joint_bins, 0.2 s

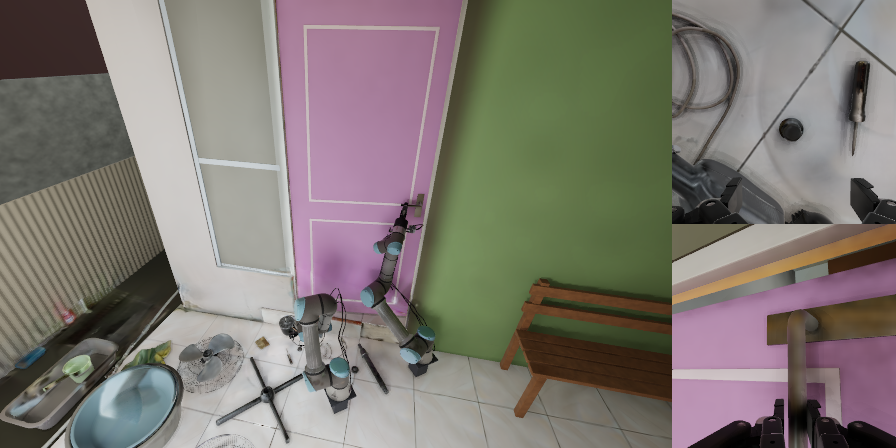R joints 111 -33 -63 -136 -143 -129, 338 -259 1150, 63 -61 47, 42 -24 -88, 21. L joints 85 -66 134 -172 -89 -5, 489 400 131, 24 0 -97, 0 100 0, 88. Camera -954 787 1932, 79 -36 -50, -40 -91 2

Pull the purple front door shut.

142 127 127 125 125 114 60 128 128 128 128 128 128 255
